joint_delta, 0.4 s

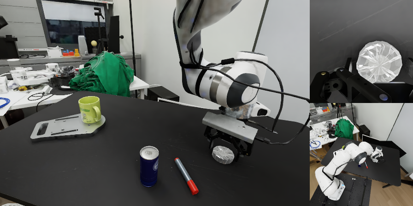R joints -38 54 -2 -94 3 148 -11, 510 -427 14, -1 0 -100, 51 86 0, 88. Camera 43 -263 408, 89 17 -43, 20 -98 3

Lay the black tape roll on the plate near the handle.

R499504501506502500495500
